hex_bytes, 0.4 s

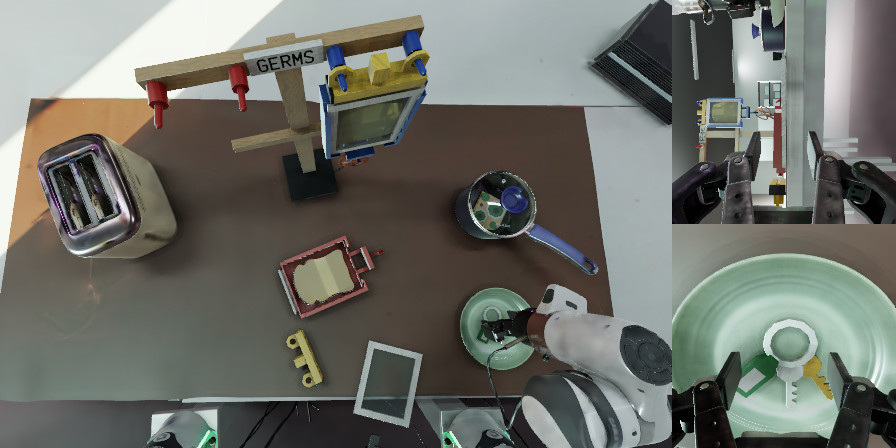R 418 723 -132, -1 100 -5, 95 2 31, 68. L 113 761 -432, 24 0 97, -1 100 1, 45. Camera 763, 2 99 15, 100 -2 0

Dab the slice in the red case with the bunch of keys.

7FC8048548008008003B38008008008008008007FC
